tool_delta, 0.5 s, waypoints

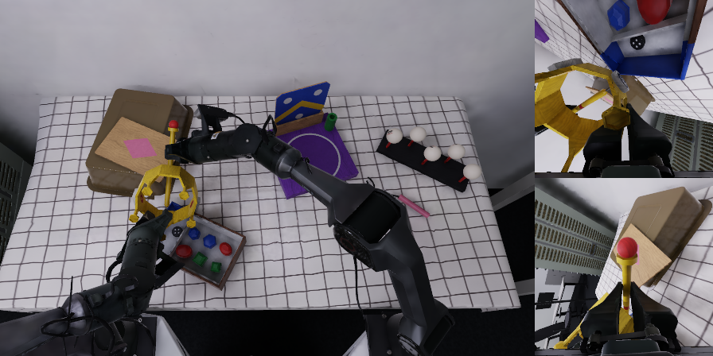R -200 676 365, -82 54 16, 56 73 39, 11. L -250 724 227, -19 63 75, -72 43 -54, 5. Camera 850, 1 91 41, 100 -1 0

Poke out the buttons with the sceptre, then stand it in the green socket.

R489498505500497500489 L500500500500500500495
